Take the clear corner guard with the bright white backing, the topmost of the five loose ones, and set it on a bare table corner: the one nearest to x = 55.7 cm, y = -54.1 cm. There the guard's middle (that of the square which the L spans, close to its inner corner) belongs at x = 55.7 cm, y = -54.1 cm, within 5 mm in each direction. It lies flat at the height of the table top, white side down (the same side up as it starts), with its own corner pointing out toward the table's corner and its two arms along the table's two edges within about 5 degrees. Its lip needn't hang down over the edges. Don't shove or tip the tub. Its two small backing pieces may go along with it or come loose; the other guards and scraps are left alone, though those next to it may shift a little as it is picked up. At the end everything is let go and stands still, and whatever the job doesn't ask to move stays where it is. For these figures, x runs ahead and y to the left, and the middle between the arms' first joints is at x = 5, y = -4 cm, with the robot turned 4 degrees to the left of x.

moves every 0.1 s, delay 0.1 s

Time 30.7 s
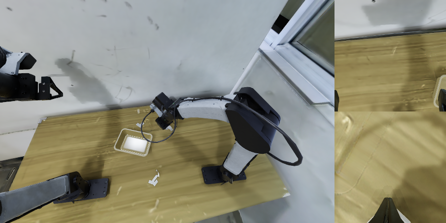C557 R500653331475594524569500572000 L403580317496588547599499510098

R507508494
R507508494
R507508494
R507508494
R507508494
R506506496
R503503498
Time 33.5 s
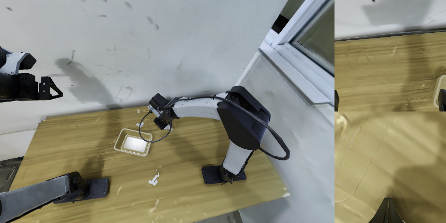C557 R498655332481595523570497572000 L403580317496588547599499510098

R490475499500499504500
R496456493500499504540
R500438490501499506540
R493440497504499509536
R483452506506500512517
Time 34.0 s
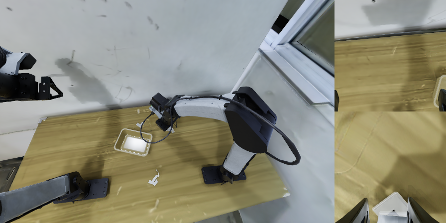C557 R503650327486597518569496572044 L403580317496588547599499510098

R482468507505500510507
R485476504503499508500
R485477504503499508500
R485477504503499508500
R486478505503499507500
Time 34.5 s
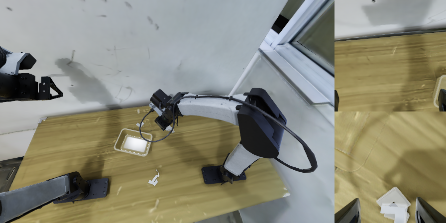C557 R502645327483596520569497572056 L403580317496588547599499510098

R490482504503500505500
R495491502
hold
hold
hold
